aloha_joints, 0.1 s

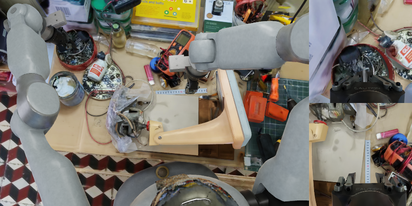R joints -111 -69 50 109 89 -24 -19, 399 -152 137, 1 9 -100, 98 -21 0, 49. L joints 160 78 -75 -13 -62 -5 69, 673 203 48, 1 -30 -95, -100 -6 0, 9. Camera 122 35 1234, 22 -6 -97, -26 -97 0
[2.784, 1.368, -1.312, -0.235, -1.077, -0.080, 1.198, 0.09, -1.944, -1.197, 0.880, 1.903, 1.548, -0.420, -0.336, 0.49]

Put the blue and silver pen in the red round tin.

[2.810, 1.386, -1.318, -0.182, -1.084, -0.095, 1.211, 0.00, -1.944, -1.197, 0.880, 1.903, 1.548, -0.420, -0.336, 0.50]
